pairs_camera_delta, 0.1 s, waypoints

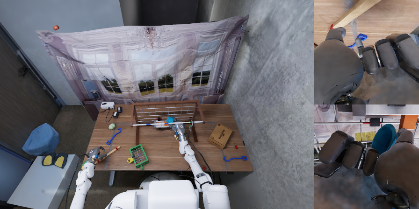R 127 156 1413, -45 -27 85, -35 93 11, 60, tips -58 -135 232, -57 -212 233, -17 -147 130, 6 -146 128, 25 -145 122. L -452 418 1311, 23 47 85, -62 -60 50, 29, tips -79 146 218, -79 184 219, -37 148 124, -17 150 124, 3 154 118. Camera 1346, -3 -63 -77

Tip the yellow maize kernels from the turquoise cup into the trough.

R: position x=+7 y=+0 z=+3 rotation rx=+0.5 ry=-7.0 rz=+6.1 grip=-43 thumb thumb_x=-1 thumb_y=+1 thumb_z=+0 index index_x=+0 index_y=+1 index_z=+0 | L: position x=+0 y=+0 z=+0 rotation rx=+0.0 ry=+0.0 rz=-0.1 grip=+2 thumb thumb_x=+0 thumb_y=+0 thumb_z=+0 index index_x=+0 index_y=+0 index_z=+0 ring ring_x=+0 ring_y=+0 ring_z=+0
